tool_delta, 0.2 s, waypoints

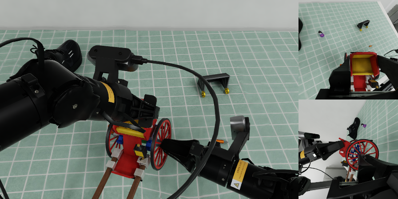R 43 439 234, -85 18 50, 29 94 16, 17. L -27 373 281, 36 80 48, 91 -20 -35, 72. Camera 577, 0 77 63, 100 -1 0

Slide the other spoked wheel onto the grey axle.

R500500500500500500483 L500500500500500500459
